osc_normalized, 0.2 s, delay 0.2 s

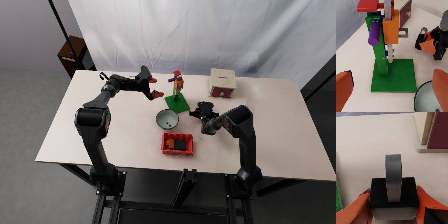R 428 -160 37, 87 -2 -49, -3 -100 -1, 44. L 425 100 215, 34 -79 -50, -92 -40 1, 90. Camera -193 48 943, 54 0 -84, 2 -100 2

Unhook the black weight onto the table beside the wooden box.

[-0.002, 0.000, -0.006, 0.000, 0.000, 0.000, 1.00, 0.000, 0.000, 0.000, 0.000, 0.000, 0.000, -0.80]
